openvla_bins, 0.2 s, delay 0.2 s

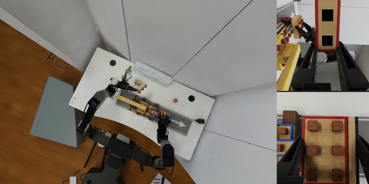R 222 200 1321, 28 -56 78, 92 39 -5, 79. L -16 -13 1235, 95 32 -5, 0 -17 -99, 31. Camera 1430, 0 -11 -99

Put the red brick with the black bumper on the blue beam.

128 130 130 126 128 128 100 129 128 130 127 128 128 1
